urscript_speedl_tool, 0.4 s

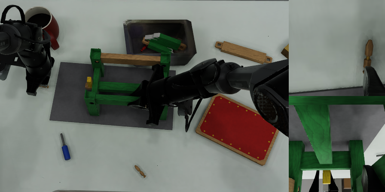R -23 868 367, -68 72 8, -10 1 -100, 14. L -261 923 456, -6 100 5, 17 -4 98, 23. Camera 955, 0 92 40, 100 0 0

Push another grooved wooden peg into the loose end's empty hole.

speedl(in_tool([0.000, 0.000, 0.000, 0.00, 0.00, 0.00]), a=5) # right
rq_move(255) # right
speedl(in_tool([-0.001, 0.002, -0.001, -0.01, 0.01, -0.01]), a=5) # left
rq_move(194) # left
